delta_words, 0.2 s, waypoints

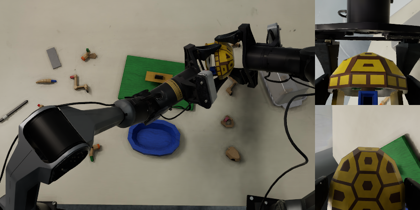R 161 720 386, -72 56 41, 27 77 -58, 88. L 141 702 350, 80 15 58, 27 76 -58, 84. Camera 865, -1 94 33, 100 1 0

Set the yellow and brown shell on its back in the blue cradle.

R right 0 tipaway 0 open 12 L left 1 tipaway 0 close 8
